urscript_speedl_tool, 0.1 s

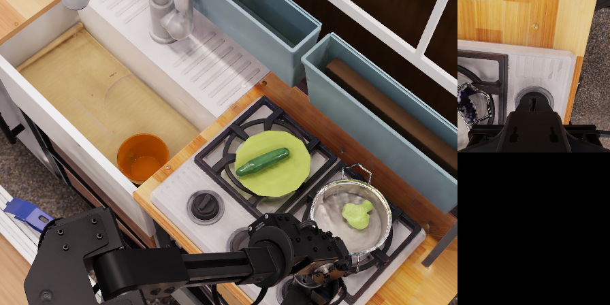R 88 811 208, 2 100 1, -63 2 -77, 8. Camera 838, 0 90 43, 100 0 0

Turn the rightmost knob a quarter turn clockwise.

speedl(in_tool([0.000, 0.007, 0.001, 0.00, 0.00, 0.00]), a=5)
rq_move(255)
